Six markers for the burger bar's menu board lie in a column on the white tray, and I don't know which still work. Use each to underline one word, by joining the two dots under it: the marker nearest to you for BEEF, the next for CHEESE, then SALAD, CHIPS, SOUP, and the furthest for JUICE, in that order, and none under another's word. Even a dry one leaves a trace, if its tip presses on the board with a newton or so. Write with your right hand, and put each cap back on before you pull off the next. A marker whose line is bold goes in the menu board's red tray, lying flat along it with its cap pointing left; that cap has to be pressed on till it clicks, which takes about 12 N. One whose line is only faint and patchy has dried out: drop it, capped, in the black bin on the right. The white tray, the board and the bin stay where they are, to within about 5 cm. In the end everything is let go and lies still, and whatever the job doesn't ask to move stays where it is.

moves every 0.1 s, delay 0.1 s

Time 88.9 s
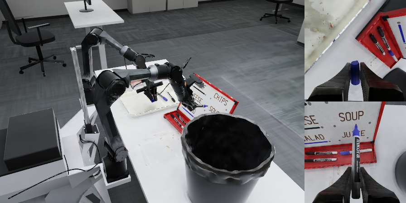C533 R546656473543589516534500406012 L504684531535586463585454475015

R535503499499511502490
R525507503499506502490
R516507502499503502490
R511505501
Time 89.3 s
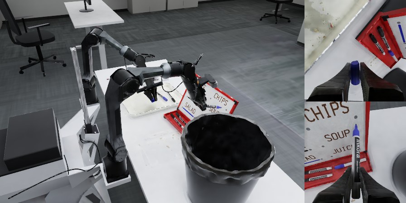C533 R558656474544590510522500403012 L504684531535586463585454475015

R506502499
R503501497
R502500496
R502500496
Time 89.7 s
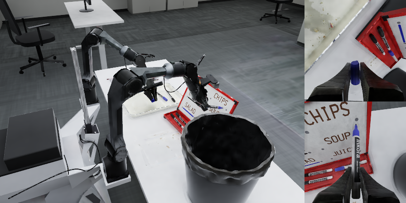C533 R559657475543590509522500402012 L504684531535586463585454475015

R502500496
R502500496
R501500497
R501501498
hold
